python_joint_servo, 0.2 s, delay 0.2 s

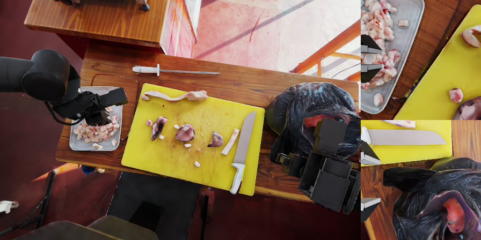R joints -145 -95 154 -121 -133 53 -66, 323 -407 186, 21 -20 -96, -3 -98 19, 54. L joints -90 60 -117 -120 103 62 30, 278 246 72, 0 1 -100, -77 -64 0, 17. Camera 240 -70 734, 18 6 -98, 31 -95 0
right.servo_j([-2.534, -1.658, 2.687, -2.118, -2.321, 0.933, -1.143])
right.gripper.move(0.054)
left.servo_j([-1.569, 1.047, -2.049, -2.099, 1.804, 1.079, 0.517])
left.gripper.move(0.017)

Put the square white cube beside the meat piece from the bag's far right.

left.servo_j([-1.550, 1.036, -2.010, -2.093, 1.896, 1.064, 0.594])
left.gripper.move(0.015)
